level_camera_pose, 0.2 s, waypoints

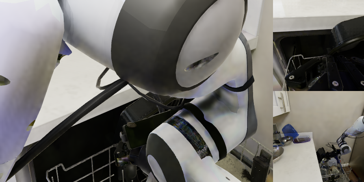R -20 619 715, -47 32 82, 87 0 50, 5. Camera 568, 0 57 82, 100 0 0
R495655429453532582587500550005

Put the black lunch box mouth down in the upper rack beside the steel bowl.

R491660432455536582589509545000
